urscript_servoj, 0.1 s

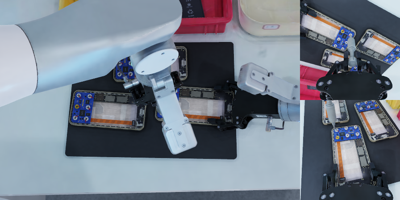R joints 30 43 -51 -85 27 9 47, 424 -63 24, 17 83 -54, 98 -20 1, 63. L joints -118 12 132 -90 -26 -8 -58, 408 56 115, 0 0 -100, -40 92 0, 15. Camera 154 -1 861, 32 9 -94, 4 -100 -8
servoj([0.5303, 0.7543, -0.8909, -1.4888, 0.4706, 0.1611, 0.8135]) # right
rq_move(26) # right
servoj([-2.0615, 0.2101, 2.3035, -1.5749, -0.4474, -0.1333, -1.0043]) # left
rq_move(201) # left

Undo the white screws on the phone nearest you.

servoj([0.5289, 0.7506, -0.8946, -1.4858, 0.4658, 0.1667, 0.8065]) # right
rq_move(29) # right
servoj([-2.0298, 0.2392, 2.2591, -1.5861, -0.6030, 0.2130, -1.0260]) # left
rq_move(255) # left
